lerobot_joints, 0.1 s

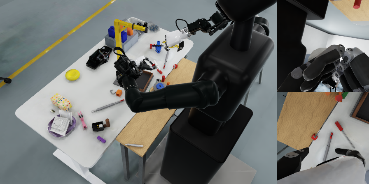R joints 53 -46 25 118 -114 40 -25, 373 -174 213, 3 -9 -100, 80 60 -3, 51, tips -14 109 193, -15 184 200, -26 128 150, -48 134 143, -69 139 137. L joints -64 27 -20 -68 63 -41 -8, 360 26 236, -69 -68 -24, 72 -64 -25, 17, tips 57 136 191, 60 177 200, 60 135 146, 80 139 136, 101 145 128. Camera -145 775 1143, 40 -48 -78, -77 -64 0
{"right_j1.pos": 53.2, "right_j2.pos": -46.5, "right_j3.pos": 25.3, "right_j4.pos": 117.5, "right_j5.pos": -114.4, "right_j6.pos": 40.1, "right_j7.pos": -25.3, "right_grip.pos": 53, "right_thumb_x.pos": -14.4, "right_thumb_y.pos": 108.8, "right_thumb_z.pos": 193.0, "right_index_x.pos": -14.7, "right_index_y.pos": 184.2, "right_index_z.pos": 200.5, "right_middle_x.pos": -26.3, "right_middle_y.pos": 127.5, "right_middle_z.pos": 149.7, "right_ring_x.pos": -47.7, "right_ring_y.pos": 133.9, "right_ring_z.pos": 143.5, "right_little_x.pos": -68.8, "right_little_y.pos": 139.3, "right_little_z.pos": 137.3, "left_j1.pos": -63.7, "left_j2.pos": 26.8, "left_j3.pos": -19.8, "left_j4.pos": -67.7, "left_j5.pos": 63.0, "left_j6.pos": -41.5, "left_j7.pos": -8.2, "left_grip.pos": 18, "left_thumb_x.pos": 57.2, "left_thumb_y.pos": 136.0, "left_thumb_z.pos": 190.6, "left_index_x.pos": 60.1, "left_index_y.pos": 176.6, "left_index_z.pos": 200.2, "left_middle_x.pos": 59.8, "left_middle_y.pos": 135.4, "left_middle_z.pos": 146.1, "left_ring_x.pos": 79.7, "left_ring_y.pos": 139.3, "left_ring_z.pos": 136.2, "left_little_x.pos": 100.6, "left_little_y.pos": 144.6, "left_little_z.pos": 128.3}

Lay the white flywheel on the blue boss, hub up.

{"right_j1.pos": 53.2, "right_j2.pos": -46.5, "right_j3.pos": 25.3, "right_j4.pos": 117.5, "right_j5.pos": -114.4, "right_j6.pos": 40.1, "right_j7.pos": -25.3, "right_grip.pos": 58, "right_thumb_x.pos": -14.4, "right_thumb_y.pos": 109.1, "right_thumb_z.pos": 193.0, "right_index_x.pos": -14.7, "right_index_y.pos": 184.1, "right_index_z.pos": 200.5, "right_middle_x.pos": -26.3, "right_middle_y.pos": 127.5, "right_middle_z.pos": 149.7, "right_ring_x.pos": -47.7, "right_ring_y.pos": 133.9, "right_ring_z.pos": 143.5, "right_little_x.pos": -68.8, "right_little_y.pos": 139.3, "right_little_z.pos": 137.3, "left_j1.pos": -59.7, "left_j2.pos": 26.3, "left_j3.pos": -20.6, "left_j4.pos": -63.3, "left_j5.pos": 59.0, "left_j6.pos": -42.1, "left_j7.pos": -12.0, "left_grip.pos": 0, "left_thumb_x.pos": 57.2, "left_thumb_y.pos": 135.9, "left_thumb_z.pos": 190.6, "left_index_x.pos": 60.1, "left_index_y.pos": 176.6, "left_index_z.pos": 200.2, "left_middle_x.pos": 59.8, "left_middle_y.pos": 135.4, "left_middle_z.pos": 146.1, "left_ring_x.pos": 79.7, "left_ring_y.pos": 139.3, "left_ring_z.pos": 136.2, "left_little_x.pos": 100.6, "left_little_y.pos": 144.6, "left_little_z.pos": 128.3}
